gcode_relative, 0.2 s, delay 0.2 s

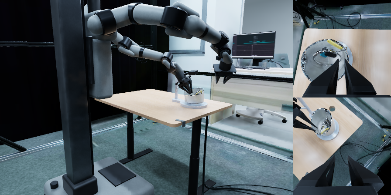R 486 -411 180, 38 37 -85, 70 -71 0, 35. L 490 -219 96, 22 -51 -83, -97 -12 -19, 15. Camera -503 -929 316, 65 73 -21, 75 -67 0

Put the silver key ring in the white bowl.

T1 G91 G1 X0.0 Y0.0 Z0.0 A0.0 B0.0 C0.0 S36.3
T2 G91 G1 X-4.6 Y10.4 Z37.5 A0.0 B0.0 C0.0 S15.8
